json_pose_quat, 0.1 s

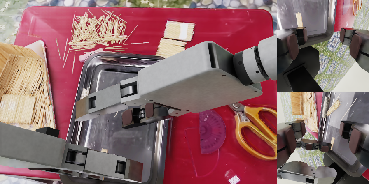R 524 -22 74, -9 76 -64, 7 -64 -77, 101. L 420 -46 50, -5 -65 -76, -5 -76 65, 102. Camera 375 -136 611, 35 9 -93, 7 -99 -7
{"right": {"position": [0.524, -0.022, 0.074], "rotation": [0.422, -0.905, -0.049, 0.025], "gripper": 0.101}, "left": {"position": [0.420, -0.046, 0.050], "rotation": [0.345, 0.938, -0.033, -0.012], "gripper": 0.102}}

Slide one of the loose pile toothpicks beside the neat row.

{"right": {"position": [0.533, -0.040, 0.074], "rotation": [0.422, -0.905, -0.040, 0.016]}}
